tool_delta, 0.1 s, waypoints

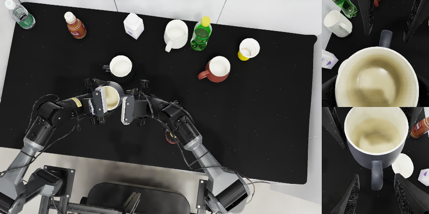R -98 1065 184, -61 72 33, 9 -35 93, 45. L -171 1073 192, 58 73 35, 13 34 -93, 89. Camera 1299, 0 99 15, 100 0 0

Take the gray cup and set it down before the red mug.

R492494526501501503499 L506495495504502500459
